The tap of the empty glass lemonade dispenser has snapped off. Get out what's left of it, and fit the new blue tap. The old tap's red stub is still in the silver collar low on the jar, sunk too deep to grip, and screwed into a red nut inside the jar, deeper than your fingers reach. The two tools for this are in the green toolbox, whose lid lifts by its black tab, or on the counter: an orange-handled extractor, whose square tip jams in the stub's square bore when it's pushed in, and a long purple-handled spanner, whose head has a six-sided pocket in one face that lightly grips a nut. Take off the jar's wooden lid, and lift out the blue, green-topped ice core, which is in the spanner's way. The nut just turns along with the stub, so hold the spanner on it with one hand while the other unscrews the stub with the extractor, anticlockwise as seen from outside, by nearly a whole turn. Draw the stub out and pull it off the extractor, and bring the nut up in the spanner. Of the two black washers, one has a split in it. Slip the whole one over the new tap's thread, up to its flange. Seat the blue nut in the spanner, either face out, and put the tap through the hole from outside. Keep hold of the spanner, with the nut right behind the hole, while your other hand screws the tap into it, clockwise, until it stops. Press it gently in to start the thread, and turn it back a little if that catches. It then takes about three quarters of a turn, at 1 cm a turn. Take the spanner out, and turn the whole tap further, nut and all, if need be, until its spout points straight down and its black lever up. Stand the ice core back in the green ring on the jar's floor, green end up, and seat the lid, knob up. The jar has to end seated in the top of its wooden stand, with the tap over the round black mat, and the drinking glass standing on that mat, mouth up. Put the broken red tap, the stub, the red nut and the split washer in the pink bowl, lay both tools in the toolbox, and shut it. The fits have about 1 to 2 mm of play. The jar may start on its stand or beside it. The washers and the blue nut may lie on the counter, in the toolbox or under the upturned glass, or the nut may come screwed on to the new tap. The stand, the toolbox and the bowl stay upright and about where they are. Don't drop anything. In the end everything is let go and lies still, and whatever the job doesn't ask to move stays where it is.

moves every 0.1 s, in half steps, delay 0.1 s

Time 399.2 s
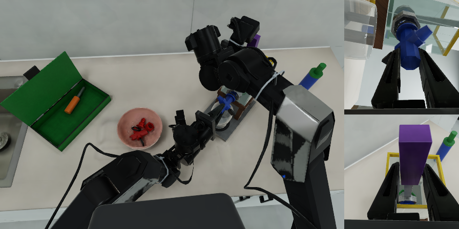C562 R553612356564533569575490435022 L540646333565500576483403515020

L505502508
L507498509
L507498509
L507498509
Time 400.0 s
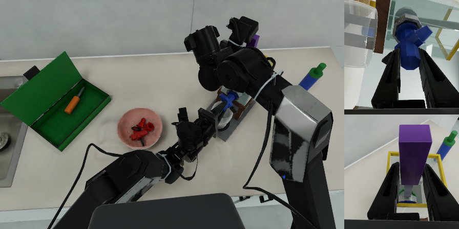C562 R553612356564533569575490435022 L542647335564501576483403515020

R500500496 L500498500483500481490
R500500494 L500496500467500460490
R498498494 L498496500461500455490
R496498494 L498498500461500455490
R494498494 L498498500461500455490
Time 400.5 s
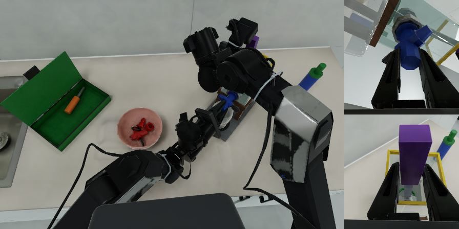C562 R552612355564533569575490435022 L542647335565501576454421540020

R494500494 L498498500461500455490
R494500494 L498498500461500455490
R494500494 L498498500461500453490
R494500494 L498498500461500453490
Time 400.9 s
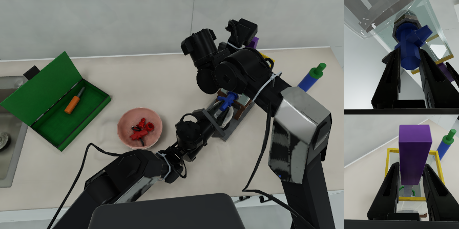C562 R551612354564533569575490435022 L541647336565501576432456558020

R494500494 L500500500461500455490
R496500496 L500500500480500474490
R496502498 L500498500496500494490
R496502498 L500500498
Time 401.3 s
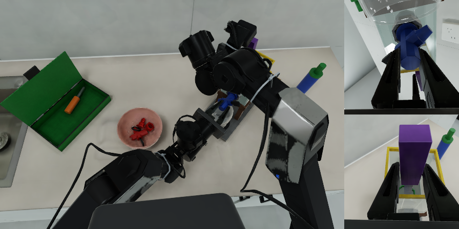C562 R551612353565532569575491434022 L541647336565501576425481564020

R496502498
R496500498
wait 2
L502500498527500536490
R498500498 L504498496557500570490
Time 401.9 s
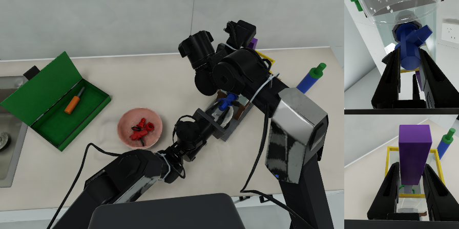C562 R551612353565532569575491434022 L541647336565500576426474563020

L504498496566500579490
R498500498 L502498498565500577490
L502500500565500577490
L502502500565500577490
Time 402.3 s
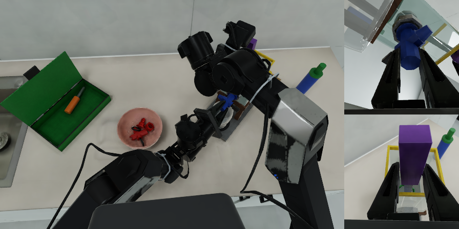C562 R550612353564533569575490435022 L541647335565501576467410529020

R498500500 L502500500567500577490
L502498500567500577490
R498502500 L502498500567500577490
L500496500567500577490
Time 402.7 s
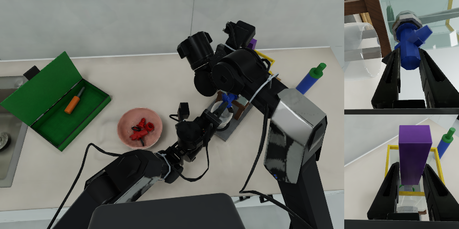C562 R550612353564533569575490435022 L542647335565501576525405480020

R498500498 L500496500565500575490
L500498498565500577490
L500500500567500577490
L500502502567500577490
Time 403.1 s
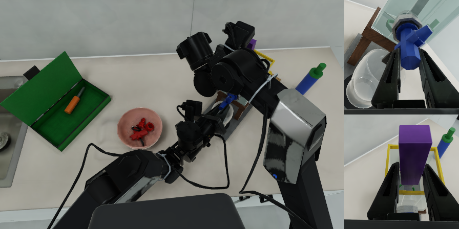C562 R550612352564533569575490435022 L541648335564501576568454443020

L498502502567500577490
R500502500 L500500500565500577490
R500500498 L500500500565502577490
L500502500564502579490
